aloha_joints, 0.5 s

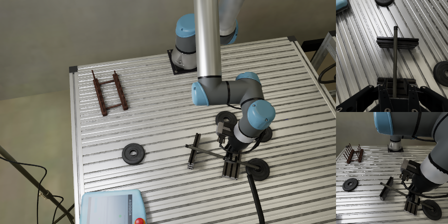R joints 81 -70 103 -120 -99 -72, 564 5 87, -8 -15 -98, -89 45 0, 44. Camera 997 -316 1126, -53 12 -84, 22 98 0
[1.417, -1.216, 1.805, -2.098, -1.730, -1.264, 0.50]

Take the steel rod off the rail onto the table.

[1.406, -1.185, 1.844, -2.171, -1.731, -1.275, 0.50]
